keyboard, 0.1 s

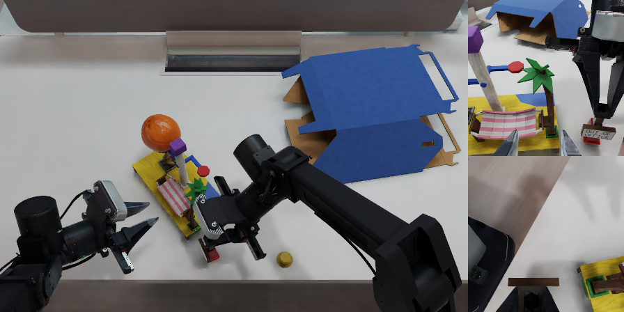R -46 774 306, -66 69 -29, -43 -3 90, 19. L -159 708 326, 79 31 53, 55 0 -83, 33. Camera 867, -1 85 53, 100 1 0

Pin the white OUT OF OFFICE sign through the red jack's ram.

R> f3 x19 L> a6 f8 w14 i1 q1 l1 x1
